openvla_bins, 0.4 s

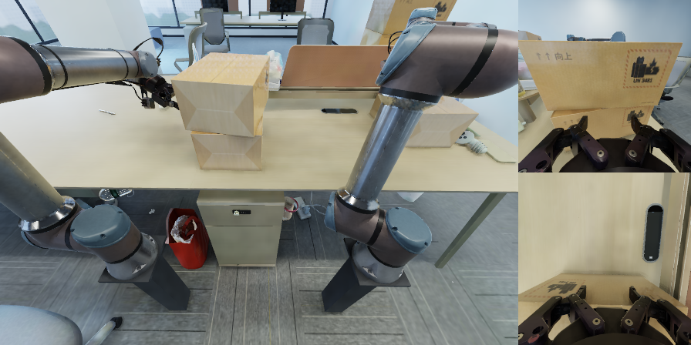R 606 -337 894, 9 72 69, 1 -69 72, 87. L -279 -271 757, 86 48 13, -26 66 -70, 88. Camera 514, 0 -72 -69

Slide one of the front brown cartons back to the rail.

122 125 125 128 128 128 255 134 128 131 126 129 114 255
